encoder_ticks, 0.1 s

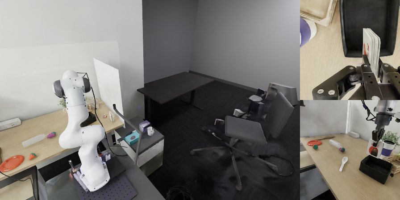R joints -18 25 10 -100 -5 125 -105, 649 -109 175, 0 0 -100, -99 -13 0, 14. Camera -762 91 958, 68 -56 -48, -64 -77 0
1841,2338,2161,910,1988,3469,852,14

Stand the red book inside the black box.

1821,2387,2155,962,1982,3467,806,0
